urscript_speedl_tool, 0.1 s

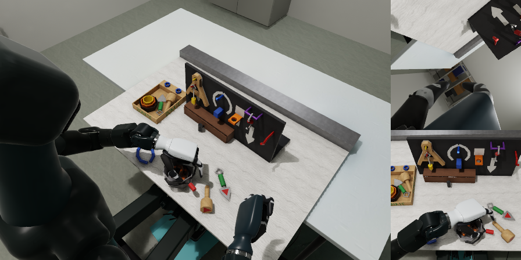R 185 687 307, 66 45 60, -35 -52 78, 20, tips -7 72 199, 0 111 196, -12 80 139, -35 88 135, -57 99 133. L -13 841 475, 21 75 -62, 98 -19 9, 59, tips -17 67 177, -8 176 172, 5 111 123, 28 117 119, 51 127 115. Camera 942, 0 77 63, 100 0 0

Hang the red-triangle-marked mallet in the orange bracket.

speedl(in_tool([0.005, -0.004, 0.001, 0.02, 0.01, -0.04]), a=5) # right
rq_move(187) # right
set_thumb([0.000, 0.000, 0.000]) # right
set_index([0.000, 0.000, 0.000]) # right
set_middle([0.000, 0.000, 0.000]) # right
set_ring([0.000, 0.000, 0.000]) # right
set_little([0.000, 0.000, 0.000]) # right
speedl(in_tool([-0.088, 0.081, 0.103, 0.11, 0.28, 0.16]), a=5) # left
rq_move(80) # left
set_thumb([0.000, 0.000, 0.000]) # left
set_index([0.000, 0.000, 0.000]) # left
set_middle([0.000, 0.000, 0.000]) # left
set_ring([0.000, 0.000, 0.000]) # left
set_little([0.000, 0.000, 0.000]) # left
